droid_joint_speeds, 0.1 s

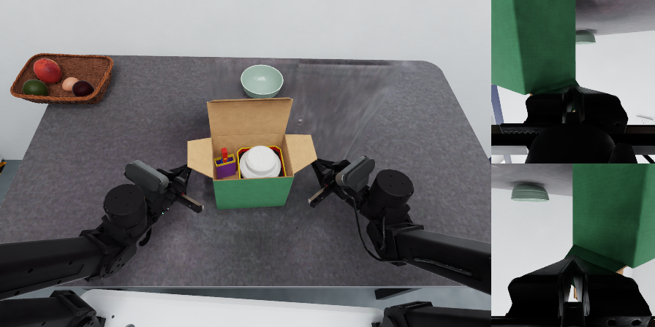R joints 10 81 19 52 -28 -6, 343 -158 153, 76 63 -17, -64 77 0, 0. L joints -30 78 15 54 -2 1, 317 122 153, 86 -49 -18, 50 87 1, 0. Camera -18 5 717, 53 -1 -85, 2 -100 3

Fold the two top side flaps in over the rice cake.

[0.28, -0.51, 0.29, -0.72, 0.25, 0.05, 1.00, -0.21, -0.44, 0.37, -0.75, -0.19, -0.03, 1.00]
